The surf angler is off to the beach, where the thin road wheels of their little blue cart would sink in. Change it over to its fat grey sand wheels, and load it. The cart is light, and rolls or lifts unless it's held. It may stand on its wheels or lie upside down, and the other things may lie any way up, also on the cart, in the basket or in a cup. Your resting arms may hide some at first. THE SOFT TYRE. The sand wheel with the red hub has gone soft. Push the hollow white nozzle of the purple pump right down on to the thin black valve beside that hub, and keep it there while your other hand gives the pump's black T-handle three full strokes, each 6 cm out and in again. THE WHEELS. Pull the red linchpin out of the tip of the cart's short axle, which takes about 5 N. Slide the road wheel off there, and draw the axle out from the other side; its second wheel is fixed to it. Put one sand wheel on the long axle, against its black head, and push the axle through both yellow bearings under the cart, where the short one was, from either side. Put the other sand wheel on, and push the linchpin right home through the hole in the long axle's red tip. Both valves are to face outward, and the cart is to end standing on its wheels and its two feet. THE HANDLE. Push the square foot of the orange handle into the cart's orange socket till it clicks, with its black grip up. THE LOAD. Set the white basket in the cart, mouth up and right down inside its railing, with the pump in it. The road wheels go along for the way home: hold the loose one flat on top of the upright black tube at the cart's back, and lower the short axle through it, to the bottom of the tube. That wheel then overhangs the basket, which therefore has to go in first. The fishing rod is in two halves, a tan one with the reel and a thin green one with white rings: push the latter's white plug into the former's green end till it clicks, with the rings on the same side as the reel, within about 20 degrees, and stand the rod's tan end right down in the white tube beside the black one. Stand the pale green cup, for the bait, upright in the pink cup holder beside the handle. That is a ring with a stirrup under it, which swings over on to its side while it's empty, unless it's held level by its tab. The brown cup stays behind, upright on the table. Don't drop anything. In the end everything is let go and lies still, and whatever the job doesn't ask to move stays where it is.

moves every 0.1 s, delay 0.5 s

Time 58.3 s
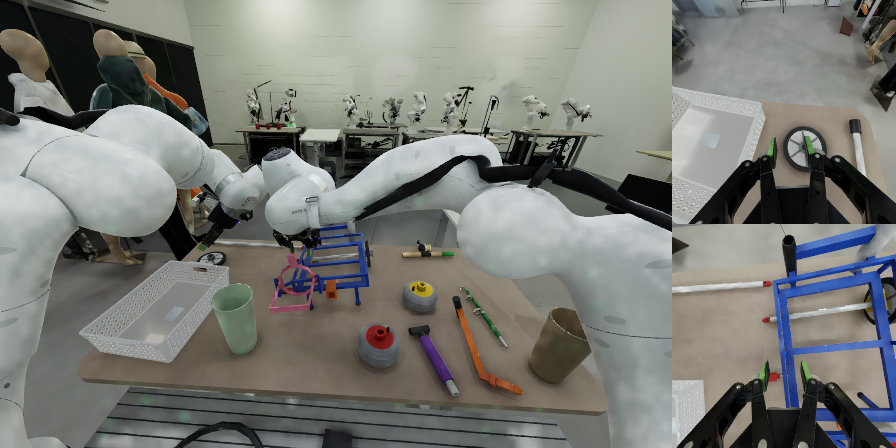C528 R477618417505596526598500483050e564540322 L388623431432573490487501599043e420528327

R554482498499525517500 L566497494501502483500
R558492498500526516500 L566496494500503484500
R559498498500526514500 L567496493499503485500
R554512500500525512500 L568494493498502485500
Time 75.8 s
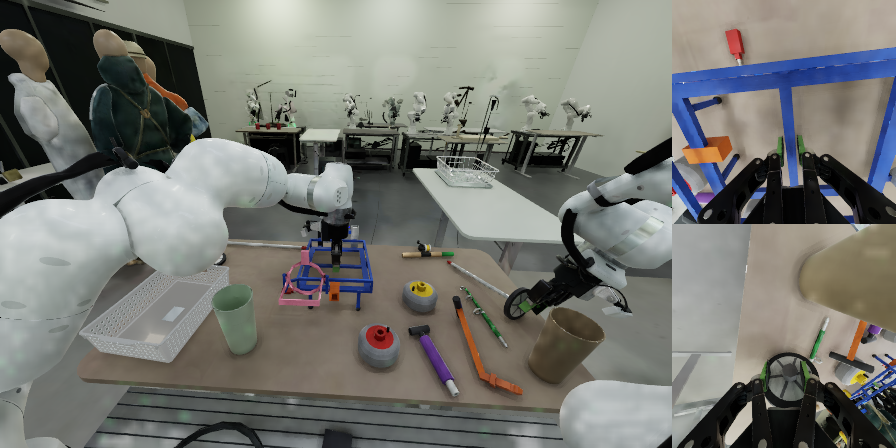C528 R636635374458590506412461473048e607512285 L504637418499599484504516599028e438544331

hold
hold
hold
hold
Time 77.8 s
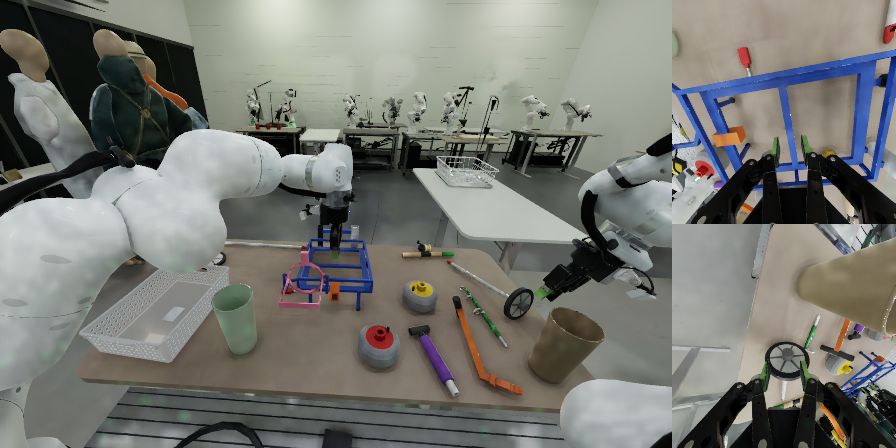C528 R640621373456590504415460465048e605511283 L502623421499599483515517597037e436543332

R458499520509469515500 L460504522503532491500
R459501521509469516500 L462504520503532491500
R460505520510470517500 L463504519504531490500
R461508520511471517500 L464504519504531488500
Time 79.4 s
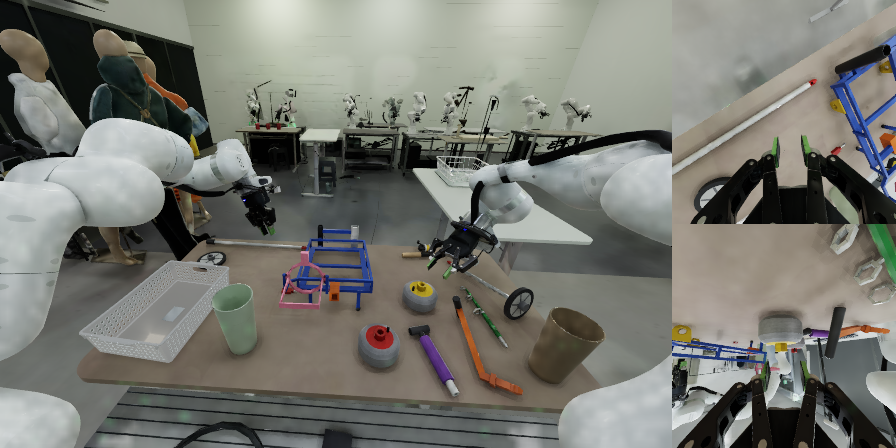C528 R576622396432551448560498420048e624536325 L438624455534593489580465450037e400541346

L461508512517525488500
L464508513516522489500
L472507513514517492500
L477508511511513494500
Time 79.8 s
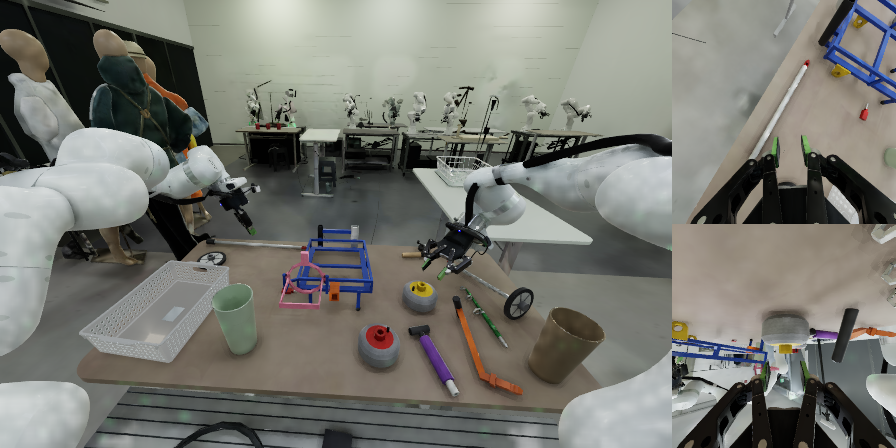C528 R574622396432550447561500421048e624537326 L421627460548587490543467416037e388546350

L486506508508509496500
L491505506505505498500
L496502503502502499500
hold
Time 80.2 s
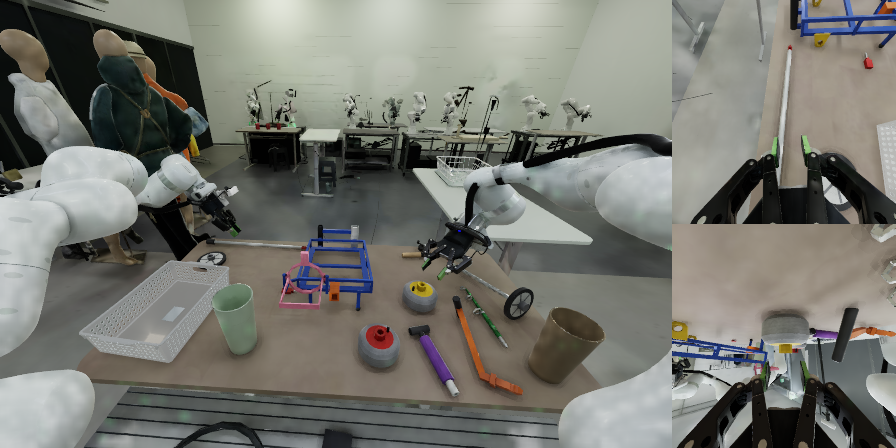C528 R573622396432550447561500421048e624537326 L404631465560580492505486401037e377556354

hold
hold
hold
hold
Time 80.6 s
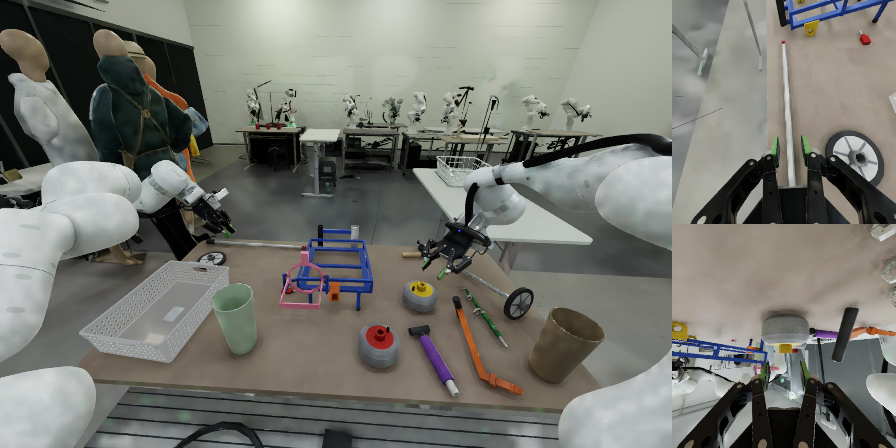C528 R573622396432550447561499421048e624537326 L398633469564577494494497400037e373564356

hold
hold
R495504496 L504505500
R491507493 L508510499
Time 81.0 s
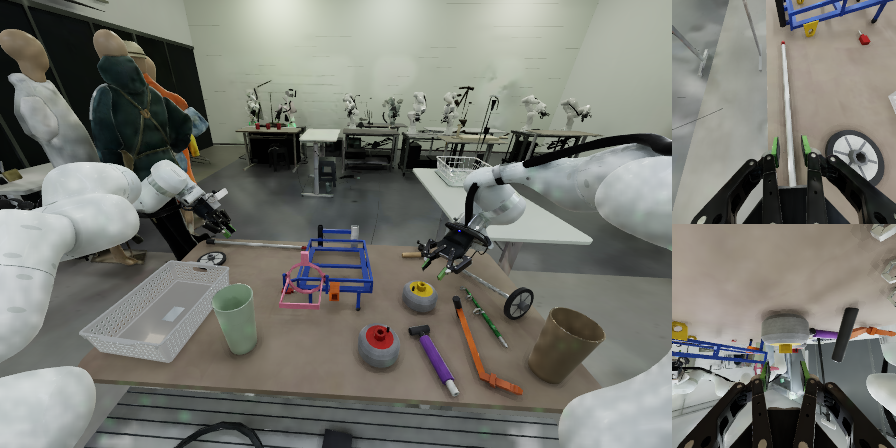C528 R573622396432550447561499421048e624537326 L398633469564577493493497400037e373565356

R487510490 L512515499
R487510490 L512514499
R488509490501501499500 L511512499
R489508491 L510511499
R491505493 L508508499
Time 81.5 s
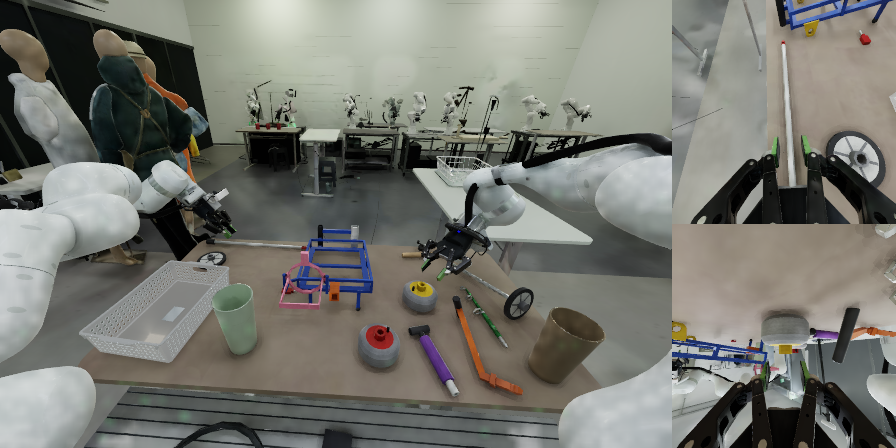C528 R572623395432550447561499421048e623537326 L399634469564577493493497400037e373565356

R493504495 L506506499
R497503499500500500460 L502502499501500500463
R499501500500500500460 L501500499501500500463
R500499500500500500460 L500498499500500500466
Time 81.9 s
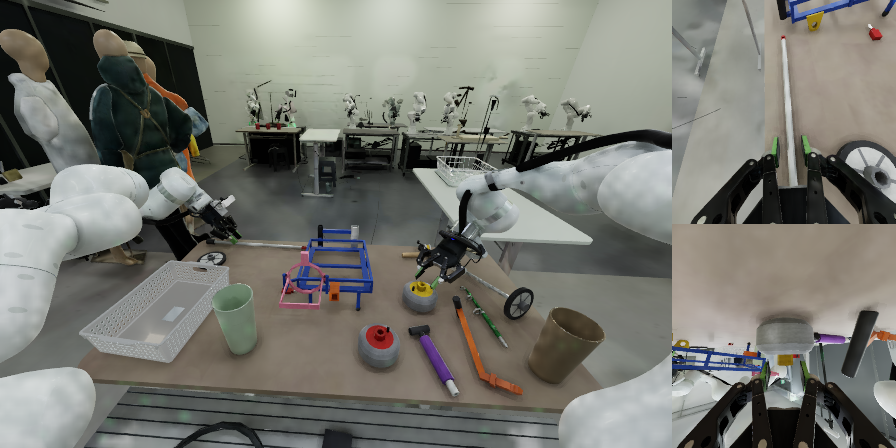C528 R567627391432551447561499421048e622535324 L404641468564577493493497400037e375564357

R500499500500500500464 L500499499500500500476
R500499500500500500472 L499499499500500500486
R500499500500500500472 L499499500500500500488
R500499500500500500472 L499499500500500500488
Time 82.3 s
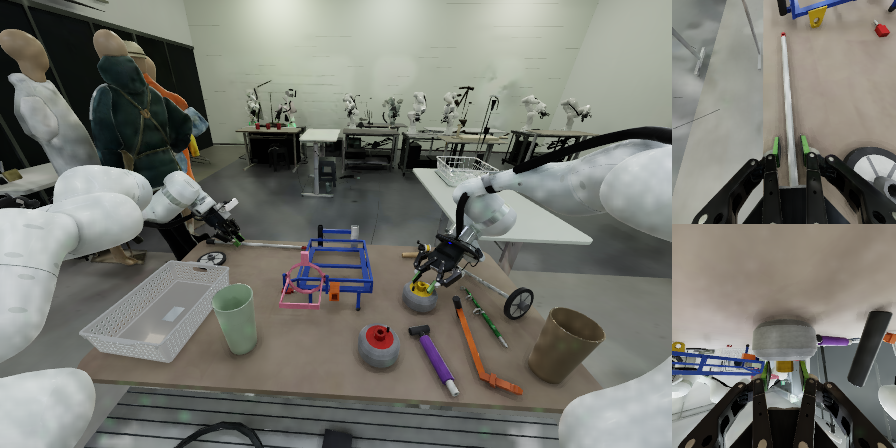C528 R565629389432551448561499421041e621533323 L406643468563577494493497400029e375564357

L500499500500501500488
hold
hold
hold
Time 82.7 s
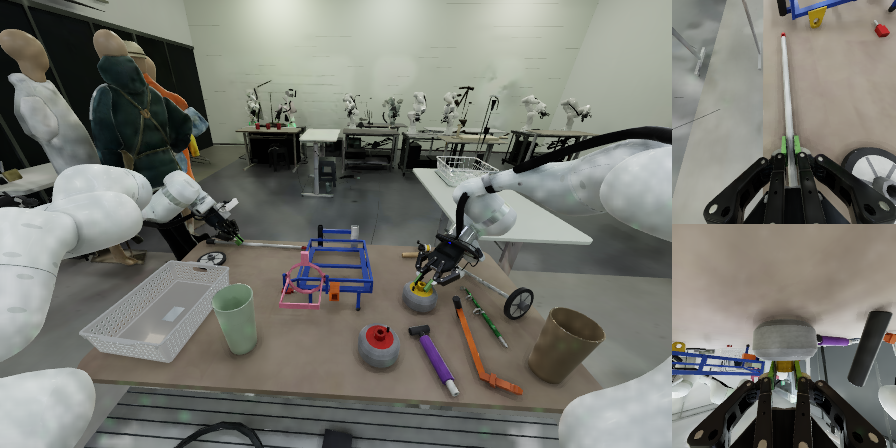C528 R565629389432552448561500421028e621533323 L406643468563577494493497400012e375563356

hold
hold
hold
hold
hold
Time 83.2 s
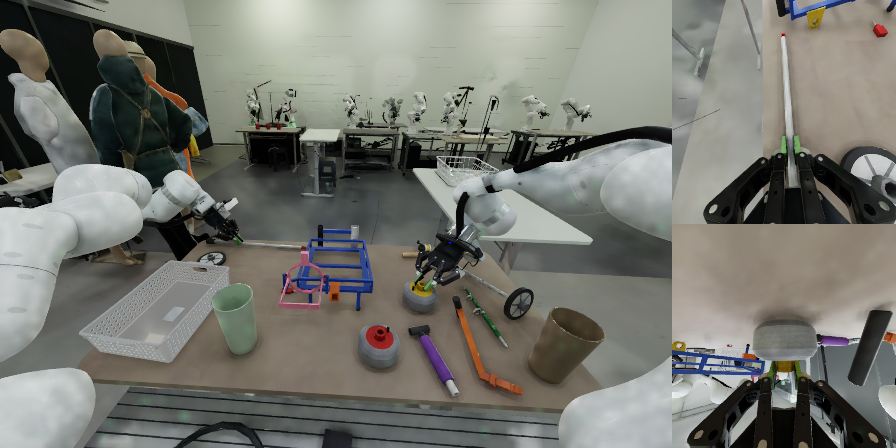C528 R565629389432552448561500420028e621533323 L406643468563577493493497400012e376563356

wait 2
R500492500 L500492500
R500485500 L500484500
R500476501501500499490 L500475499
R499475501501501499490 L501472498498499499490
R494471504504505493490 L508467489494496498490
R491467506507508488490 L516462481491494496490
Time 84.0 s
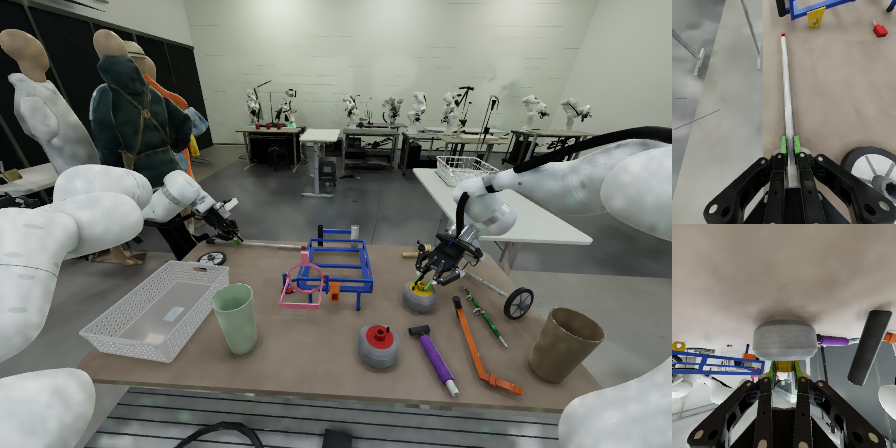C528 R565629389432552448561499421028e620533323 L406642468563577493493497400012e376563356

R482464511513511480490 L526458468487492496490
R475465516515514475490 L531459462484491495490
R473473520517516473490 L535465458483491494490
R475477519516516472490 L535468459482491493490
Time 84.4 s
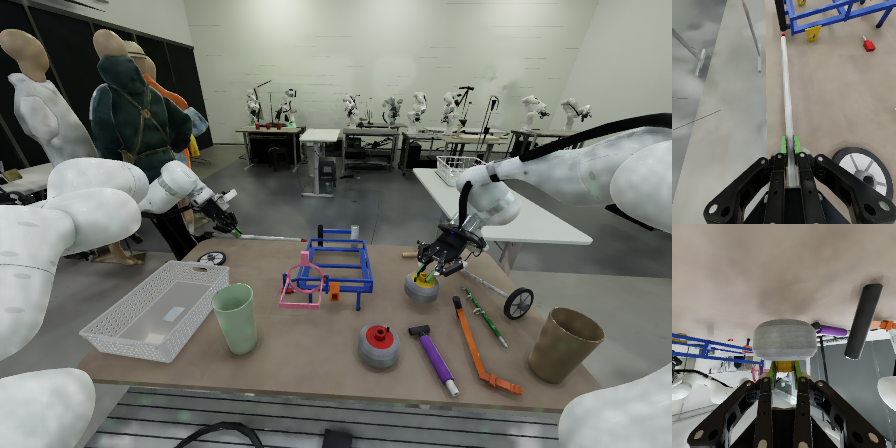C528 R565619390433554450560499420028e617528317 L406632467564577492494495400012e376559355

R479482520517516472490 L535472459480491493490
R479481520517516473490 L535472460478492492490
R482483519516515474490 L534474463477494492490
R484483518515514475490 L533476466476496492490
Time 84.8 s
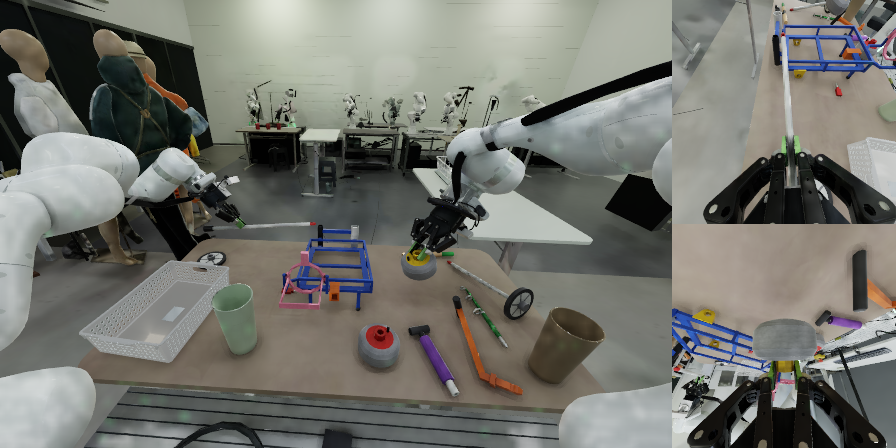C528 R557604396448581474544499410028e604516300 L418615455570570485505474404012e377546348

R484483519514513477490 L531476471473498492490
R484482518513513478490 L530476473471500492490
R485481518512513479490 L526476480471505494490
R484478518513512479490 L524475484470508495490
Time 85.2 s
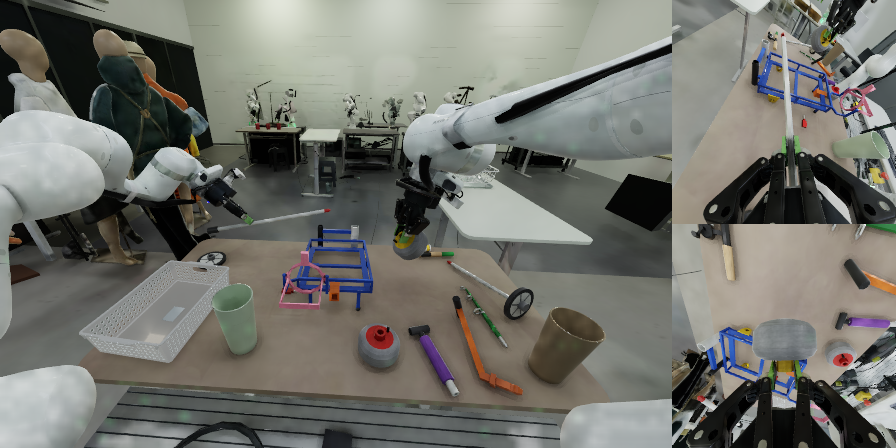C528 R548595404483598505522509403028e592512287 L433603438579556474512444418012e379537341

R484478516511510482490 L522472488471513498490
R485480514508509485490 L519471490473515500490
R490484512505506491490 L517472492480515503490
R492488509503503495490e487510516 L516475492485512503490
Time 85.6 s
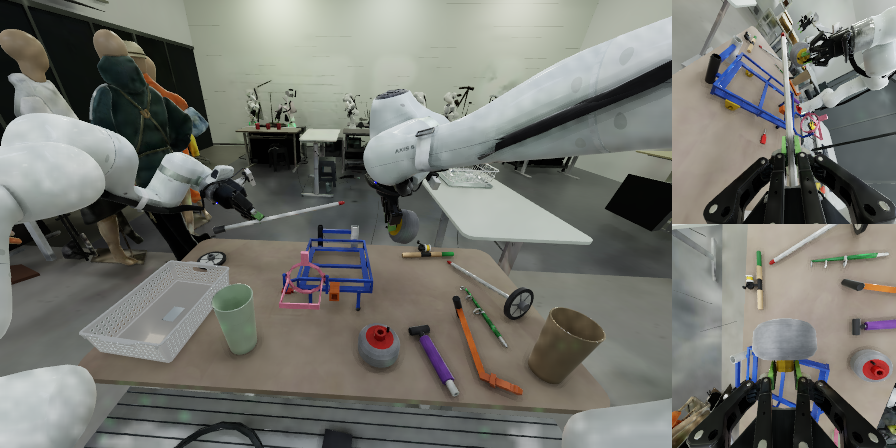C528 R542588410521595525508524403028e590513291 L446593425584532456505415448012e380539343

R496494504 L511481492491507502490
R498497501 L508486493494504500490
L502494497
L501497499
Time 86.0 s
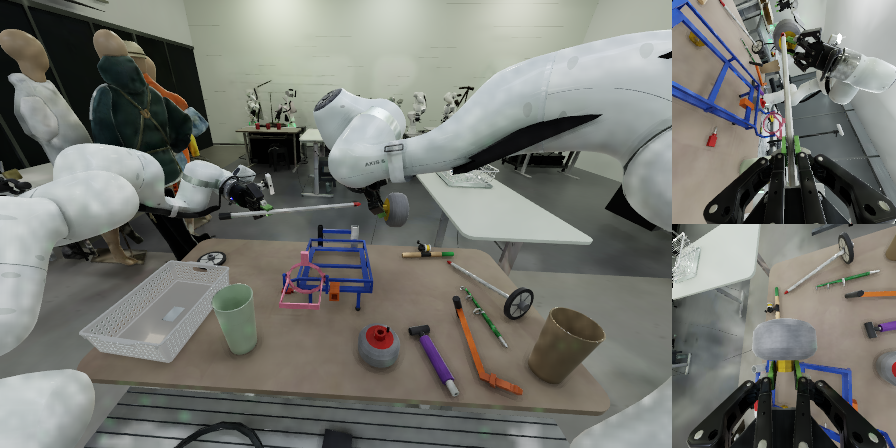C528 R536580416547582533502537407028e587519305 L455582418573507432498401487012e383554353

hold
hold
L501498500
hold
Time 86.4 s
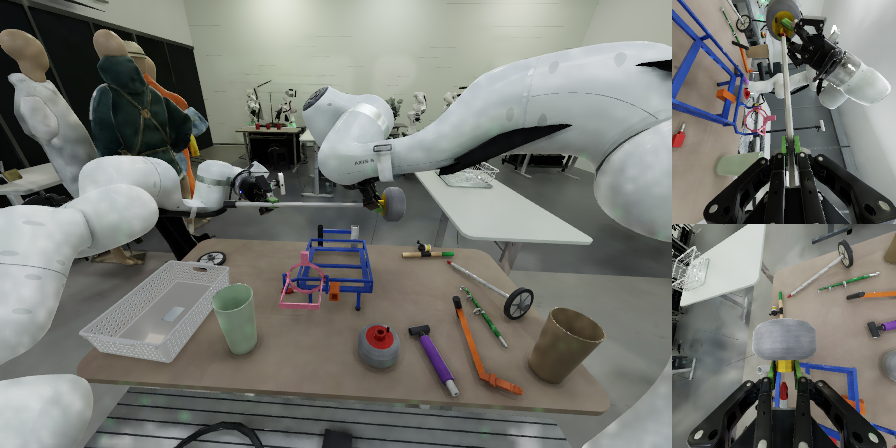C528 R534577417550580534502539408028e584521308 L459575415566500425501400500012e387561357

hold
hold
hold
hold
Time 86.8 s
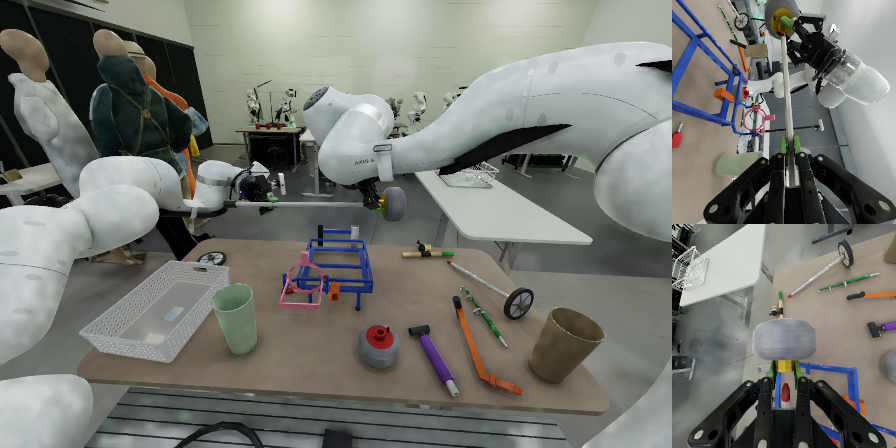C528 R534577417550580534502538408028e584521308 L459575415565500424500400500012e387561358

hold
hold
hold
R498499500500501499490
R496499499
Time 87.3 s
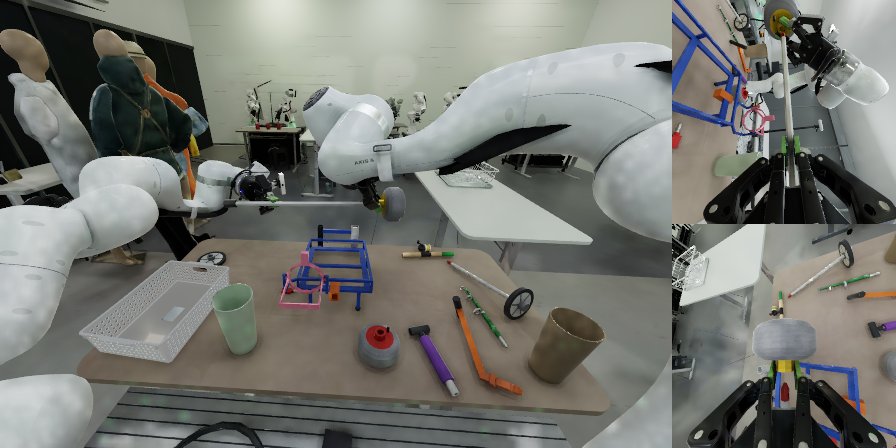C528 R534577417550580534502538408028e584521309 L459575415566500425500400501012e387561357

R494499499
R494499499
R496499500
R496500500
R495500500
R495499500
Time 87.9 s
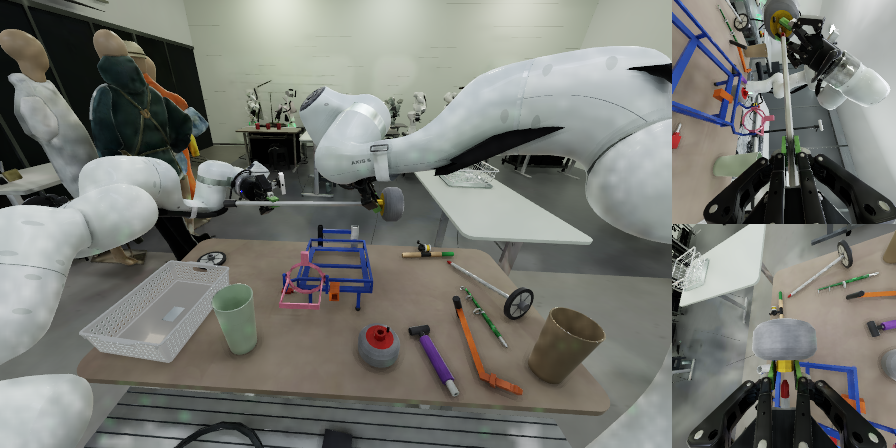C528 R533577417550580534502538408028e583522310 L459575415566500425500400501012e387561357

R494499500
R494499500
R495500499
R495499499
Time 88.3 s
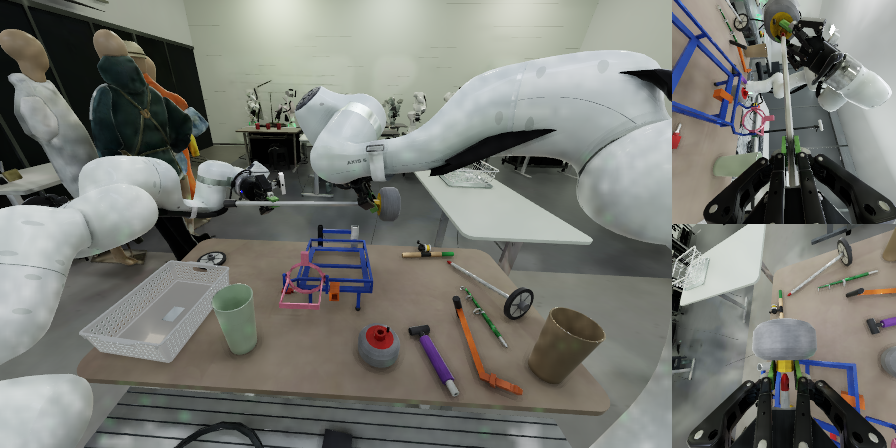C528 R531577417550580534502538408028e582523311 L459575415566500425500400501012e387561357

R495499500
R495500500
R495500500
R494499500
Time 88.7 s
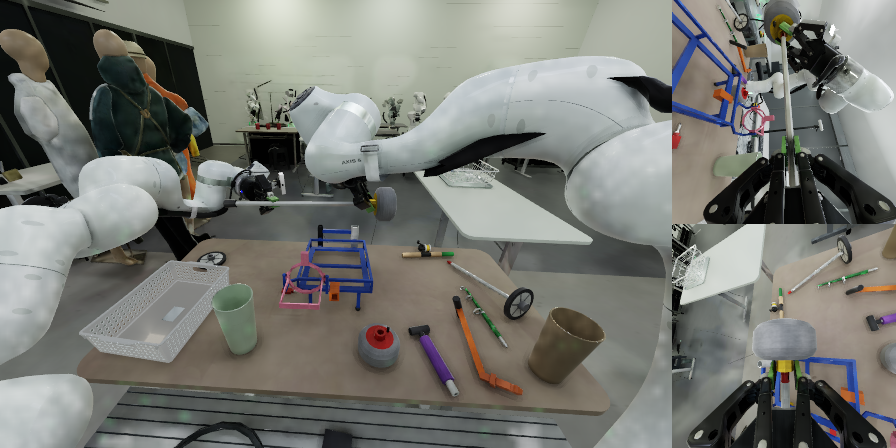C528 R528577417550580534502538408028e581524312 L459575415566500425500400501012e387561357

R496499500e494501498
Re496499496
hold
R501499499
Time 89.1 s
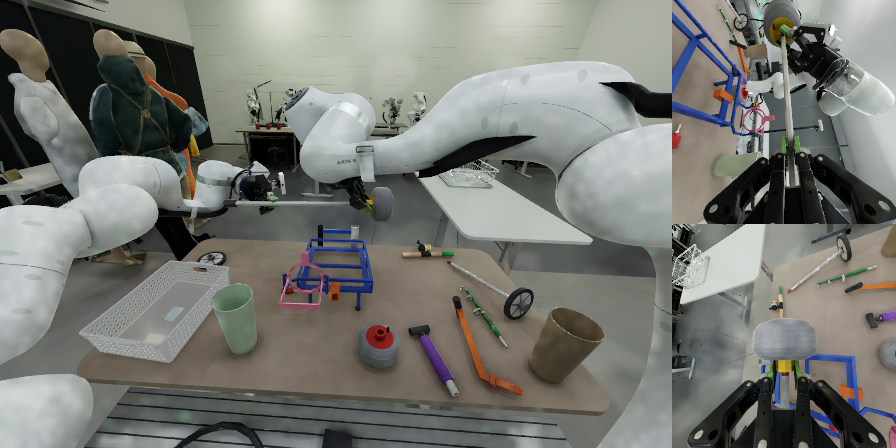C528 R525577417550580534502538408028e579525314 L459575415566500425500400501012e387561357

hold
hold
hold
R493500499 L508500500
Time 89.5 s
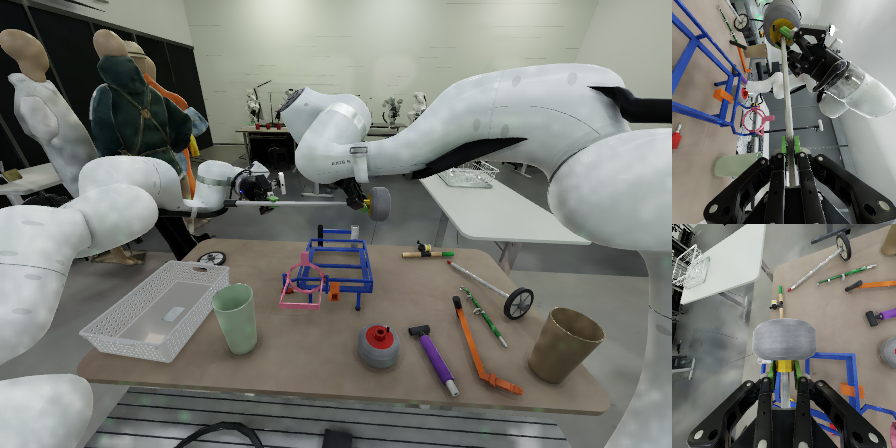C528 R524577417551579534502538408028e577526314 L459575415566500425500400501012e387561357

R485500500 L515500500
R478500500 L526500501
R478500501 L530499502
R478499502 L530499502
R478499501 L529499502
R478499501 L528499503
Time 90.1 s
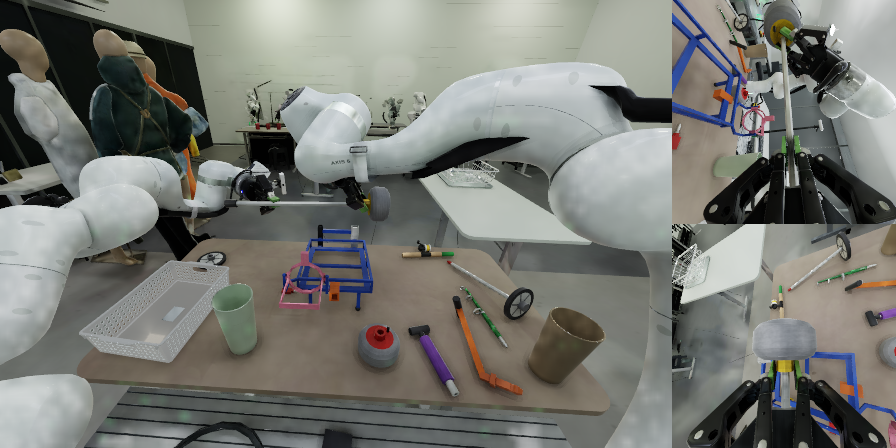C528 R522577417550580534502538408028e577527314 L461575415566500424500400501012e388561357

R478500501 L529499503
R481499501 L523499503
R485499501 L517499502
R493499501 L506499502
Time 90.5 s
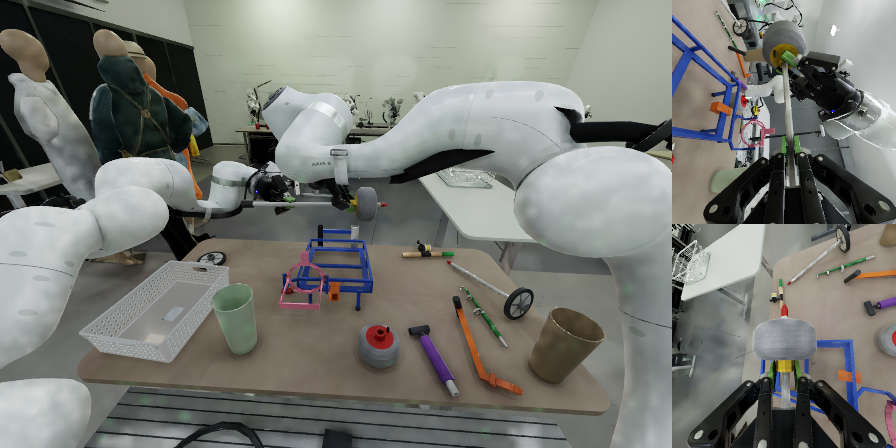C528 R513577417550580534502538408028e570532318 L473575415565500424500400500012e393563358

L501500502
L500500501
hold
hold
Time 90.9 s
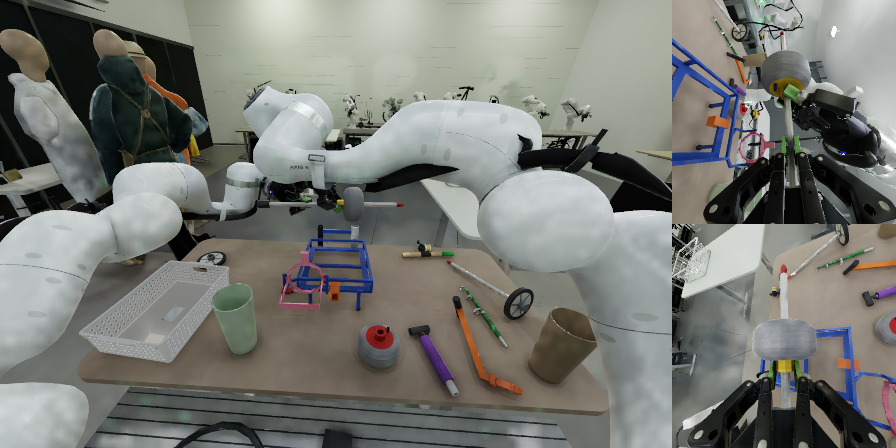C528 R504578417550580534502538408028e562539320 L484575415565500424500400500012e399566359

hold
L500499501500500500524
L500500501500500500524
L500500501500500500524
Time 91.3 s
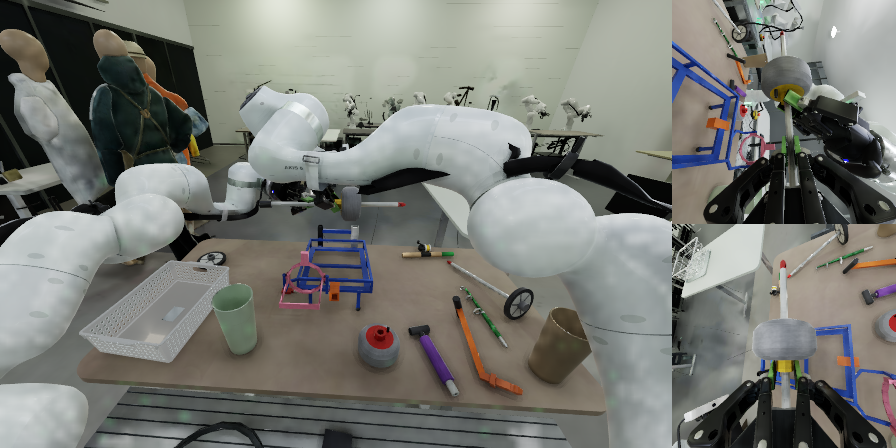C528 R503577417550579534502538408028e560541320 L485575416566500424500400500012e399567360

L500501500500500500515
L500500500500500500506
hold
hold
hold
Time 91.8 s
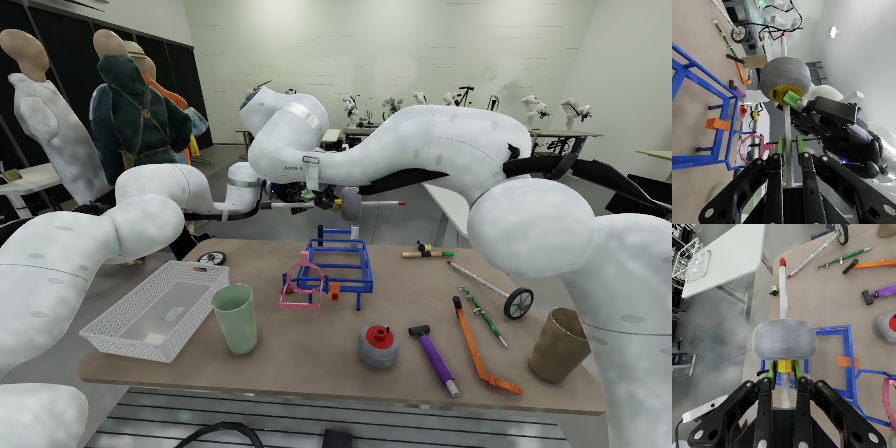C528 R503578417551579534502538408028e560541320 L485574416566500425500400500026e399567360

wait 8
L492500501
L484500501
L476500502
L476501501
L478501503501496500513
L479501505501492500513
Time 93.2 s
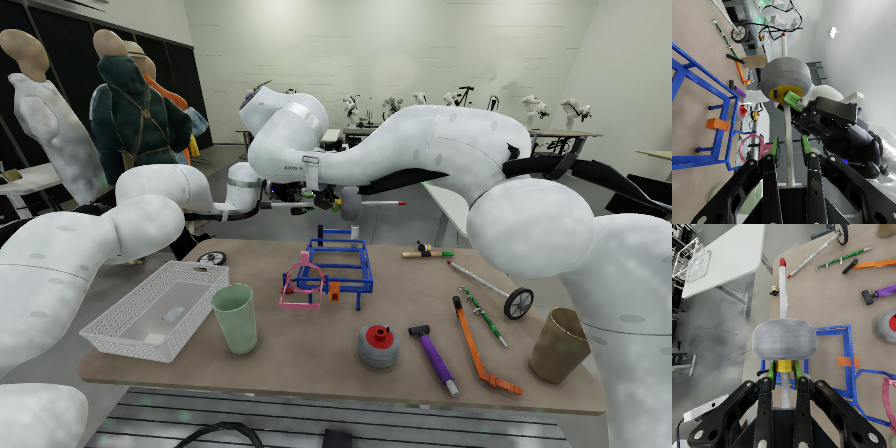C528 R503577417551579534502538408028e560541320 L485574416566500425500400501037e399567360

L473500513503482501511
L470500519505475501500
L465502523507468502500
L464502523508466501500
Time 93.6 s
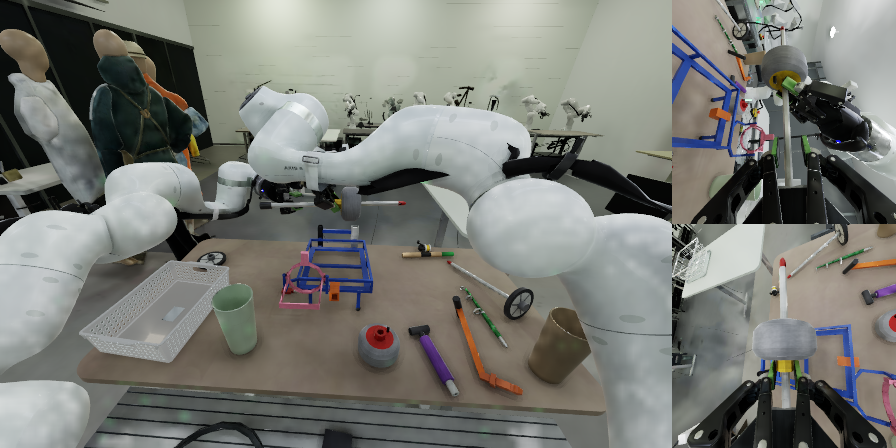C528 R503577417551579534502538408028e560541320 L475574417566500425500400501038e394564358

L466503519509464501500
L468503512509464500500
L474504500508464499500
L478504491507464498500
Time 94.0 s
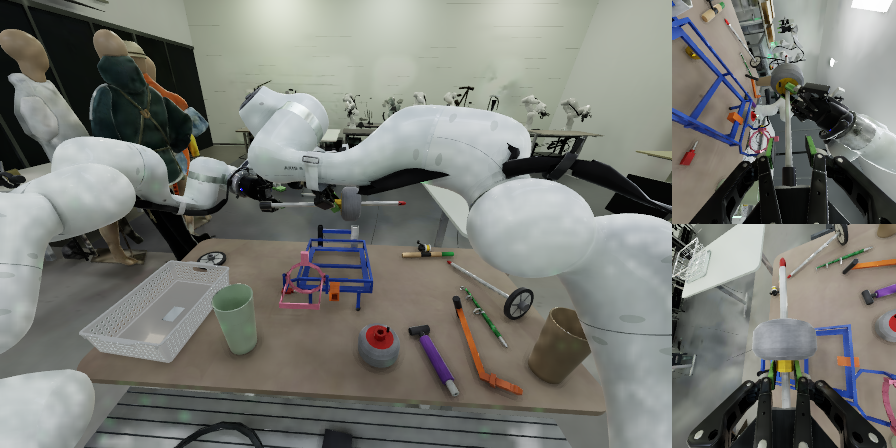C528 R503577417551579534502538408028e560541320 L462574425585505448502400495050e383546348

L485504475503465496500
L491503464500467494500
L501502456497472492500
L506501456494475491500
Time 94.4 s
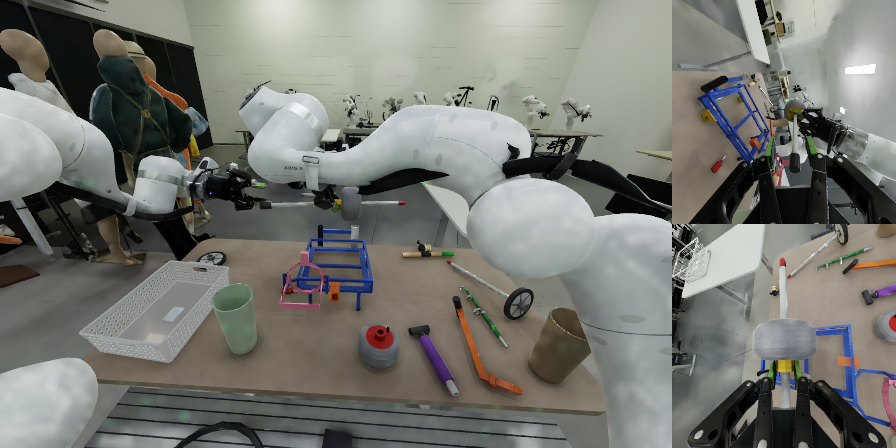C528 R503577417551579534502538408028e560541320 L446575433600509499509402485050e382523324

L510500465493480492500
L510500472493484493500
L509499487495489495500
L506501496497491497500
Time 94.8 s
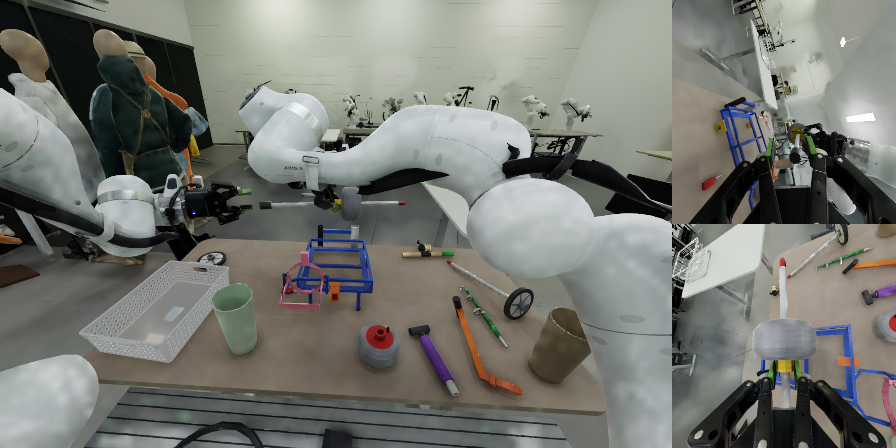C528 R503577417551579534502538408028e560541320 L440576422589502546509401488050e398511293

L503501501499496499500
L502501500
hold
hold
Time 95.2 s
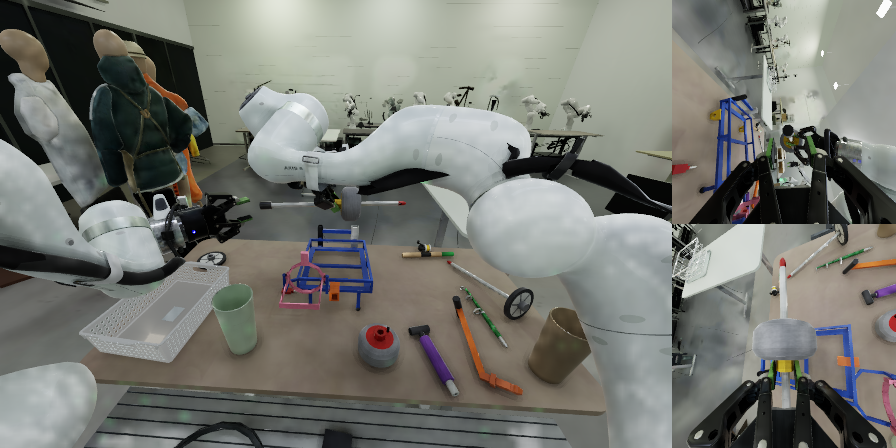C528 R503577417551579534502538408028e560541320 L443576408573498568499400498050e412514265

hold
hold
L504500505
L509500510
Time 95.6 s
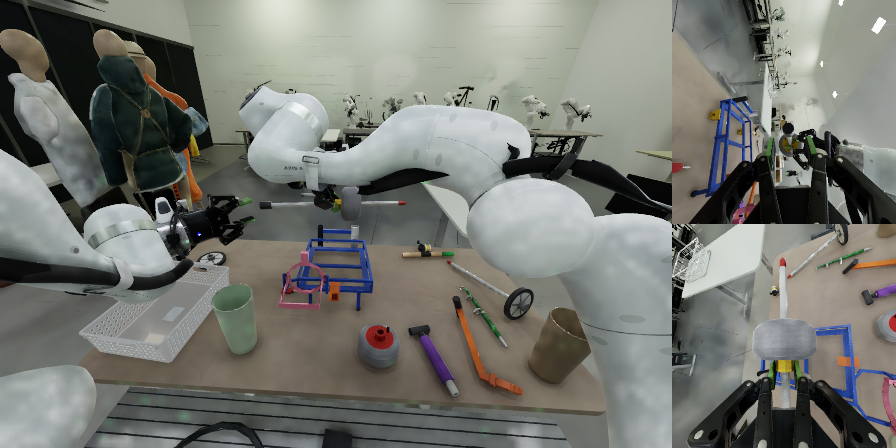C528 R503577417551579534502538408028e560541320 L445576408569498572498400500050e413515261

L514500516
L514501517
L513501515
L511502513
L509501510
L507501508
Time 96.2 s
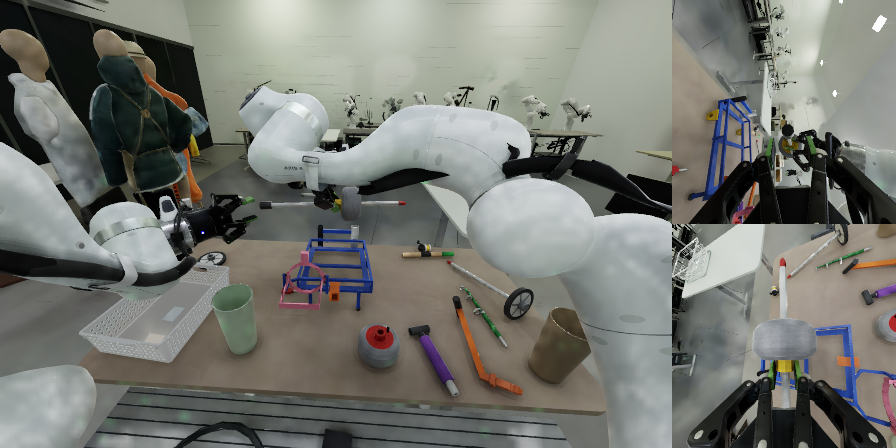C528 R503577417551579534502538408028e560541320 L447575410569498572498400500050e413514263

L503501504499499500460
L501501502499499500460
L500500501500500500460
L501500501500500500463
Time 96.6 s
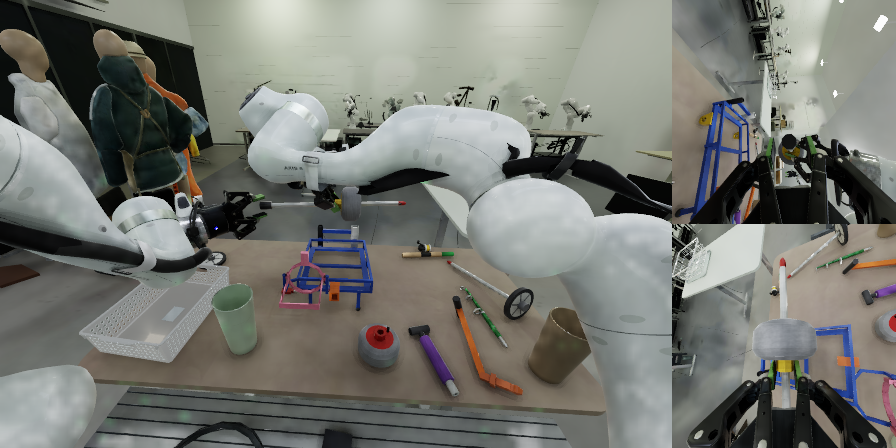C528 R503577417551579534502538408028e560541320 L452576416569498572498400500050e411512270

L501500500500500500473
L501501500500500500477
L501501500500500500477
L501500501500500500477
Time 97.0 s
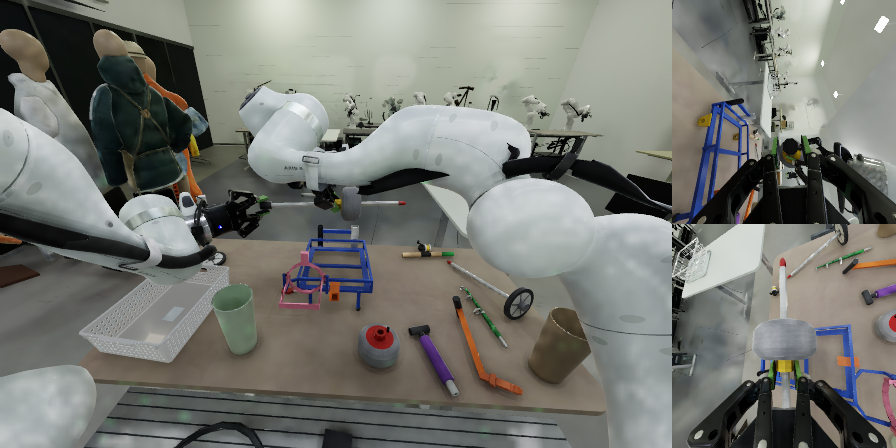C528 R503577417551579534502538408028e560541320 L453576417569499572498400500032e411512271

L500500501
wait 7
R496500500 L509500500
R493500500 L519500500
R491501500 L531499501
R490501500 L535499501
R495500501 L535498501
L533499501
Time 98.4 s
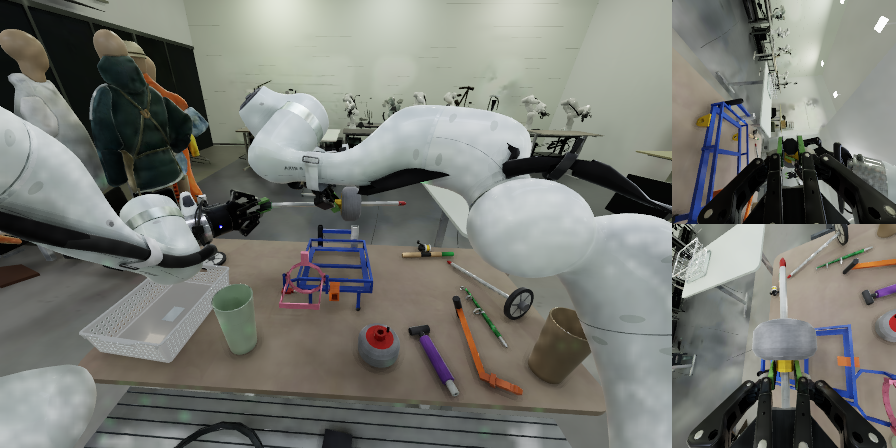C528 R503577417551579534502538408028e559541320 L453576417569498572498400500023e411512272

L534499501
L534499501
L527499501
L521499501
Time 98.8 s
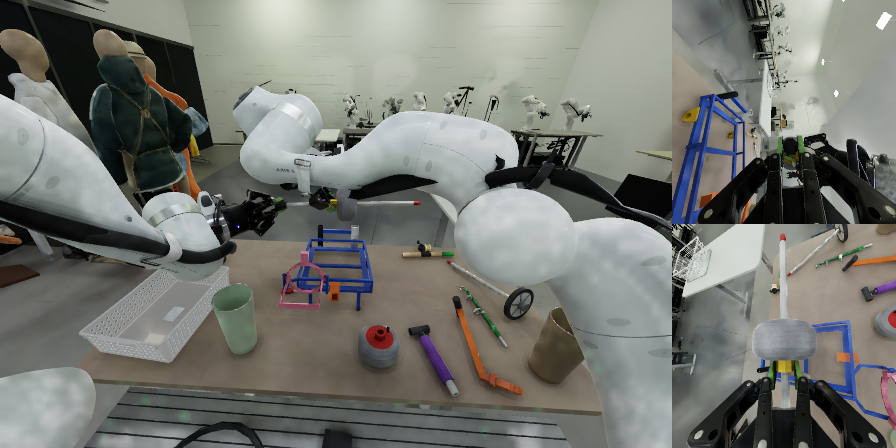C528 R500577417551579534502538408028e556544321 L466576418569499572498400500023e411512274

L510499500
L503499500
hold
hold
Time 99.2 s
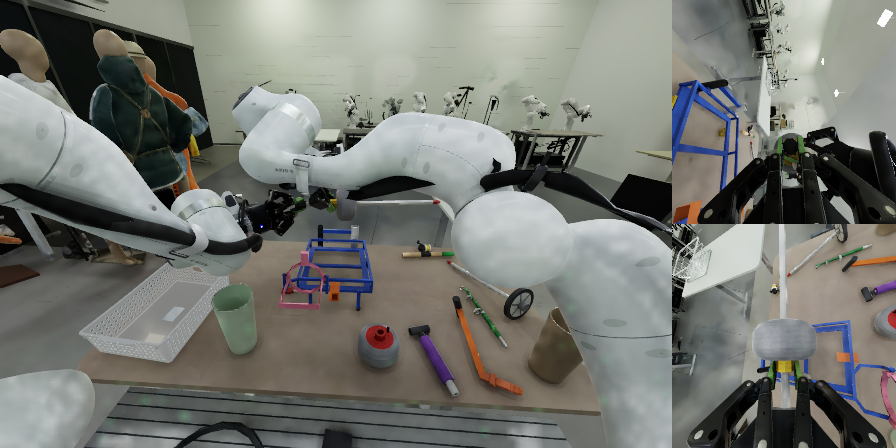C528 R500577417551579534502538408028e555545321 L479575418569499572498400500023e411511278

R500500499500500500524
R500500499500500500524
R500500500500500500524
R501501500500500500517 L501498499
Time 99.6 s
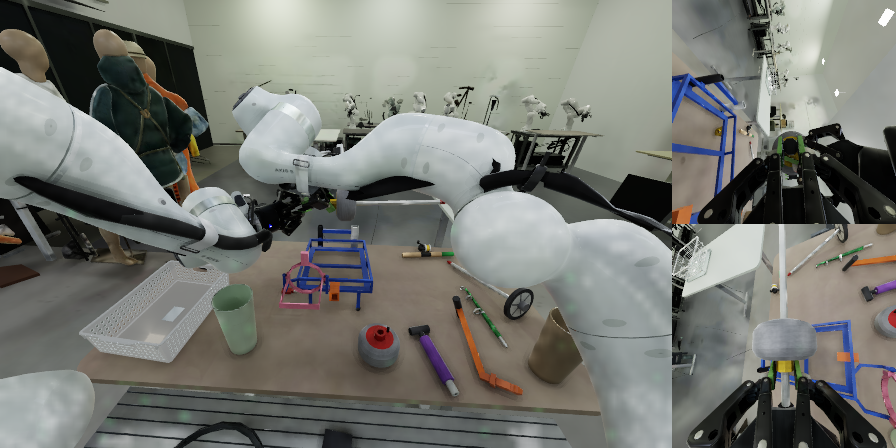C528 R500578417551579534502538408028e555545321 L483575418569499572498400500023e410511280

R501501500500500500508 L501498499
hold
hold
hold
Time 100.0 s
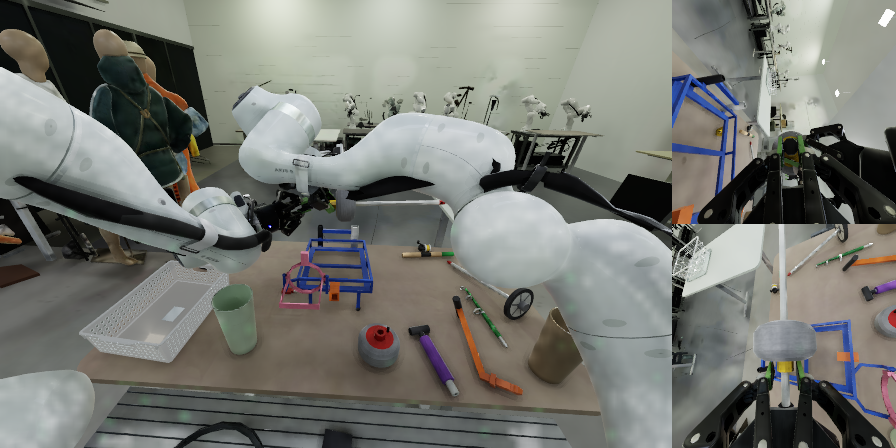C528 R500577417550579534502538408039e555545321 L483576418569499572498400500023e410511280

hold
hold
hold
hold
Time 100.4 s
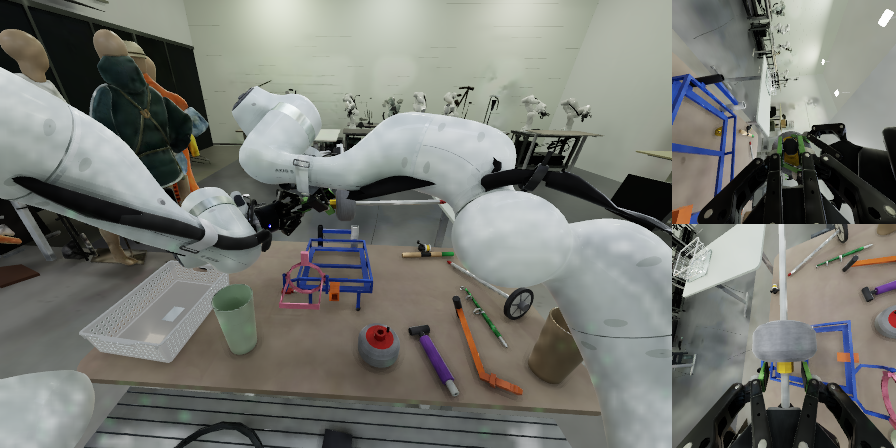C528 R500577417551579534502538408052e555544321 L483575418569499572498400500023e410511279

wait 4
R496495498
R493489495
R494491495 L501505506
R498497499 L501511511
R502502503 L501517518
R501500503 L501519521
L503518520
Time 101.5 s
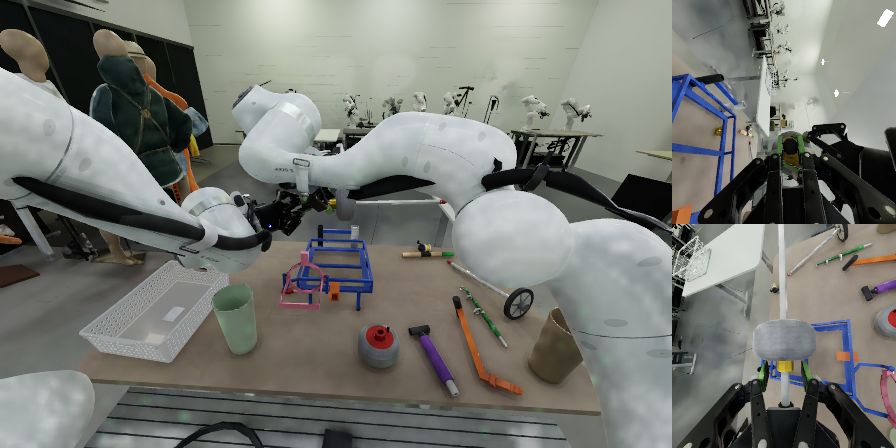C528 R499576416550580534502538408052e555545320 L483575418569498572498400500023e410511280

L503518519
L502517519
L501517518
L489515511500502502490
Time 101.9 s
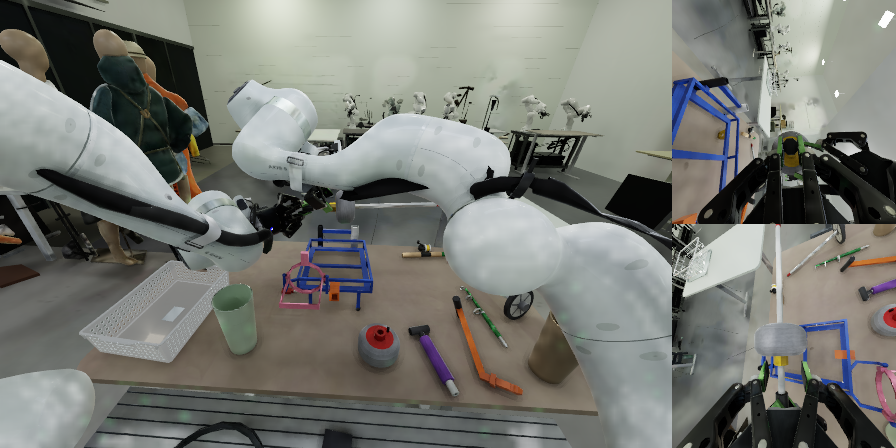C528 R498575416550580534502538408052e553546320 L483580422569498573497400500023e408511288

L476513503499503504490
L456511492498504505490
L447509485497505505490
R501503500499494499490 L439509481497505504490
